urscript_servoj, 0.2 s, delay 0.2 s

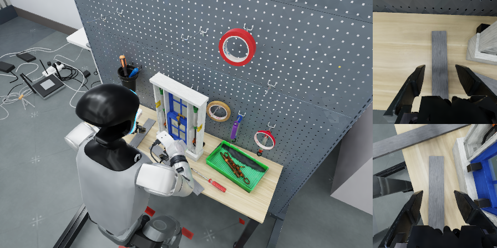R joints -45 -11 38 14 -14 46 44, 261 30 59, 15 52 -84, 96 -27 0, 62. L joints -28 33 -5 8 -47 51 22, 311 227 57, 57 7 -82, 9 -100 -1, 61. Camera -223 -360 1014, 55 32 -77, 51 -86 0
servoj([-0.7919, -0.1938, 0.6612, 0.2431, -0.2387, 0.8064, 0.7759]) # right
rq_move(60) # right
servoj([-0.4853, 0.5802, -0.0960, 0.1311, -0.8282, 0.8844, 0.3767]) # left
rq_move(66) # left

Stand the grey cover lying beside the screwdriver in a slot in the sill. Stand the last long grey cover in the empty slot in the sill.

servoj([-1.0355, 0.0637, 0.7666, 0.7951, -0.2885, 0.8793, 0.7214]) # right
rq_move(59) # right
servoj([-0.7840, 0.5431, -0.2171, 0.6494, -0.7685, 0.9255, 0.2161]) # left
rq_move(63) # left
